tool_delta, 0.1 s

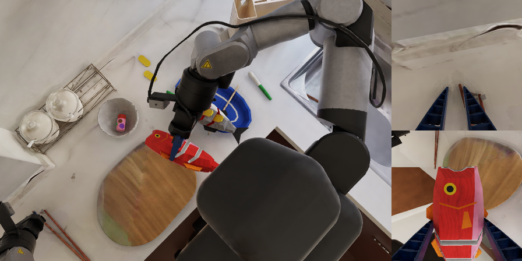R -47 834 126, -30 71 -63, 29 70 65, 77. L -532 1047 -64, -31 85 43, 82 1 57, 24. Camera 1240, 0 98 21, 100 0 0

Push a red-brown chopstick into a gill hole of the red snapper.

R500500500500500500460 L502503474501495496501
